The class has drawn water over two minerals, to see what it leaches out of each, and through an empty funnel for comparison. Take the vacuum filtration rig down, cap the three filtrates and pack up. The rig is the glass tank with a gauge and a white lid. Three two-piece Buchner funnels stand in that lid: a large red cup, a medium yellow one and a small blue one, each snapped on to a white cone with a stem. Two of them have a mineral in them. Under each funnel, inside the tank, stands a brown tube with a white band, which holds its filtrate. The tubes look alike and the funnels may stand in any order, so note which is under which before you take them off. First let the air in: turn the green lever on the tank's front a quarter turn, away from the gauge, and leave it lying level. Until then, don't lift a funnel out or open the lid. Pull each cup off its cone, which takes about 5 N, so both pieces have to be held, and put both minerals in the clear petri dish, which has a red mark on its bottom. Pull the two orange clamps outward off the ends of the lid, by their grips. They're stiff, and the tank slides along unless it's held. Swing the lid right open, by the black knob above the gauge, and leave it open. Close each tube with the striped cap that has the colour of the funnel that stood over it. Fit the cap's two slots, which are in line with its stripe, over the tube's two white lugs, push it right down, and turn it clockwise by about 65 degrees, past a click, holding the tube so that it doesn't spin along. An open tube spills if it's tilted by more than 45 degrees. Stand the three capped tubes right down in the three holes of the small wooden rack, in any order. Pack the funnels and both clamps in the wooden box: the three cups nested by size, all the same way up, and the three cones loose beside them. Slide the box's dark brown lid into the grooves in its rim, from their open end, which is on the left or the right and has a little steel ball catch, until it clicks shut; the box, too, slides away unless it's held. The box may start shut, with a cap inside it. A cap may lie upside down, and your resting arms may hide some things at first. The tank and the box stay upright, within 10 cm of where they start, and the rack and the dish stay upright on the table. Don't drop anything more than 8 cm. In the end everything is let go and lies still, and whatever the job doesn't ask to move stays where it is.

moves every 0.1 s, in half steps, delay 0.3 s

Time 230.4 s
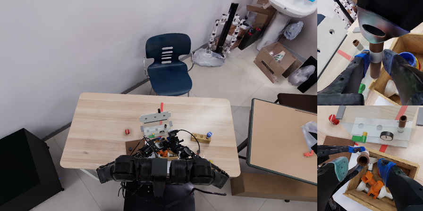C560 R510787357452562562587526542039e581755292 L509797360570521568555545430016e435757297

R563500476489502491505
R565516476489504489505e532462468
R565524476487502489500e526464468
R563526476487502489500
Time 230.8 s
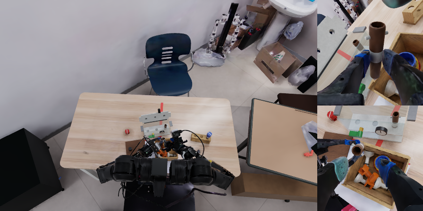C560 R517784354454566559588525540041e586750289 L509797360570521568555545430016e435757297

R567530476487502487500
R567532476487502487500
R547522485491502490500
R547522485491502490500
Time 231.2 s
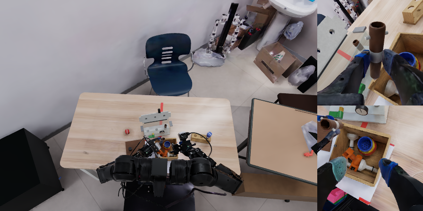C560 R530789349460574554591522536044e591742284 L509797360570521568555545430016e435757297

R555526483489502491500
R573534480487504487500
R549522485491502490500
R549522485489502491500
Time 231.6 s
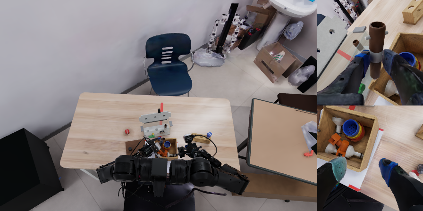C560 R540794345466581548592519534044e596735283 L509797360570521568555545430016e435757297

R555526483489502491500
R573532480487504485500
R549522483491502490500
R549520485491502490500
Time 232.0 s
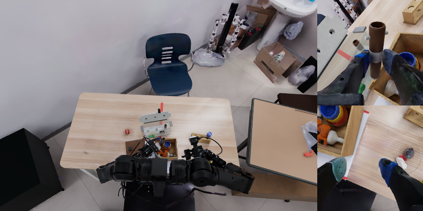C560 R550799341472586542594516531044e598727284 L509797360570521568555545430016e435757297

R557526481487502491500
R571532480487502487500
R549522487491502490500
R549522485491502490500
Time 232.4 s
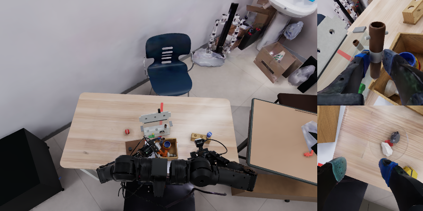C560 R561804337479591535595511528044e600722285 L509797360570521568555545430016e435757297

R557526481489502491500
R569530478487504487500
R549522481489502491500e497508488
R539520486492502492500e495516484
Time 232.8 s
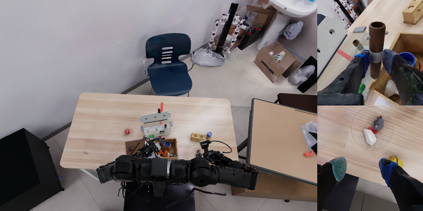C560 R571809334485594530596507526044e600720286 L509797360570521568555545430016e435757297

R536520490494502494500
R536520490494502494500
R528516496496502496500
R522514497496502496500
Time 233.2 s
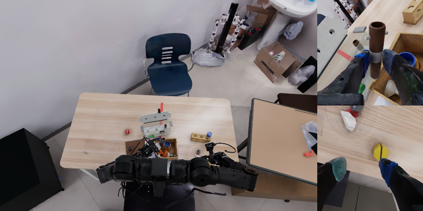C560 R581813330491597523597503525044e600721285 L509797360570521568555545430016e435757297

R518510497
R512506499
R510508499498500498500
R510512501
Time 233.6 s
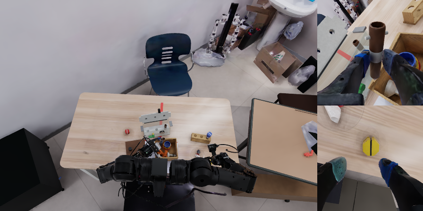C560 R586816329494598520597501523044e599724284 L509797360570521568555545430016e435757297

R510512503500500498500
R510512501
R504506502
R504502502
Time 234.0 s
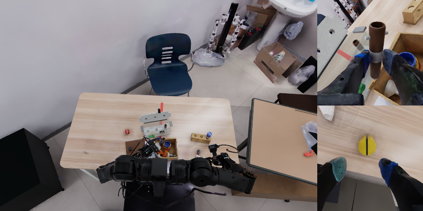C560 R587818328495598519597500523044e599726283 L509797360570521568555545430016e435757297

hold
hold
hold
hold
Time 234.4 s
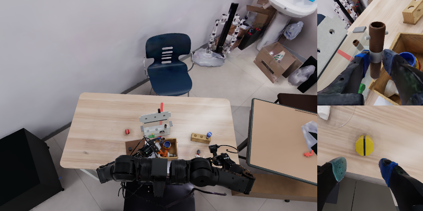C560 R588819328496598518597500523044e598727283 L509797360570521568555545430016e435757297

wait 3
R500500500500494498500
R500498500500490498500
R500496500500480500500
R500496502500472500500
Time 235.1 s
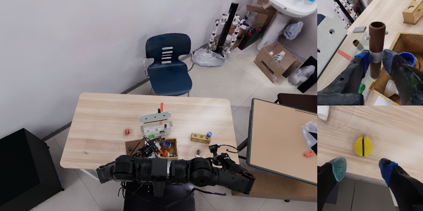C560 R589819329496598519597500523044e598727283 L509797360570521568555545430016e435757297

R504494504500468500500
R504494504500466500500
R508494504502466498500
R506494504502466500500
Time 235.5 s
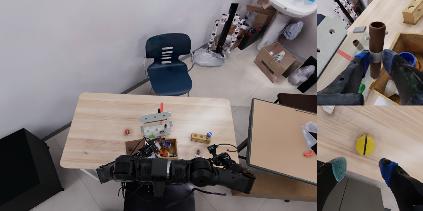C560 R588819328493598517592500539044e599726284 L509797360570521568555545430016e435757297

R504494504500464500500
R504494504500466500500
R504494504502466500500
R506494504502466498500
